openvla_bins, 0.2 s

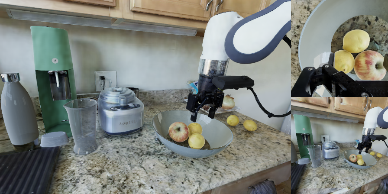R 212 83 536, -5 95 32, -92 8 -38, 82. Camera 370, 5 -95 -32

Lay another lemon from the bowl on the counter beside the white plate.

127 130 128 128 128 128 238
